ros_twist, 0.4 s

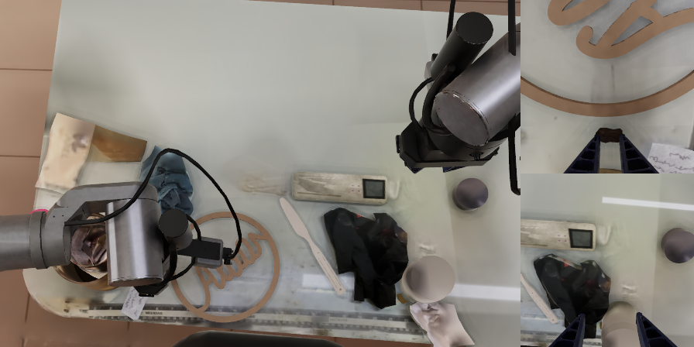R 408 -246 207, 7 1 -100, 10 -99 0, 40. L 275 157 14, 1 0 -100, -100 -2 -1, 17. Camera 134 -23 1035, 29 2 -96, 6 -100 0

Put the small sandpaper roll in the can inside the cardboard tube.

right_twist: {linear: {x: 0.000, y: 0.000, z: 0.000}, angular: {x: 0.00, y: 0.00, z: 0.00}}
right_gripper: {position: 0.040}
left_twist: {linear: {x: 0.001, y: -0.005, z: 0.064}, angular: {x: 0.00, y: 0.00, z: 0.01}}
left_gripper: {position: 0.000}
